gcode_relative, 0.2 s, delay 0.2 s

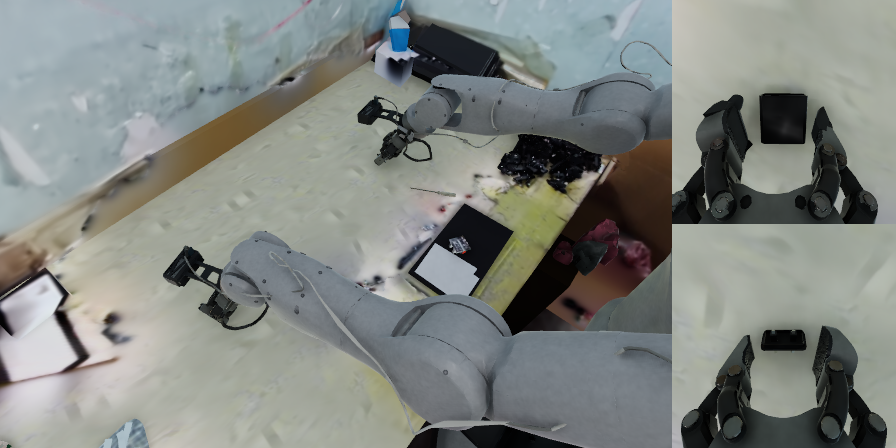R 630 -179 16, 47 8 -88, 16 -99 0, 65. L 618 379 17, 47 16 -87, 31 -95 -1, 66. Camera 221 476 754, 39 -43 -81, -75 -66 0

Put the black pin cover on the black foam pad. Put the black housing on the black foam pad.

T1 G91 G1 X0.2 Y0.4 Z0.1 A0.0 B-0.1 C0.1 S24.0
T2 G91 G1 X0.5 Y0.1 Z0.6 A0.0 B0.0 C0.0 S24.7
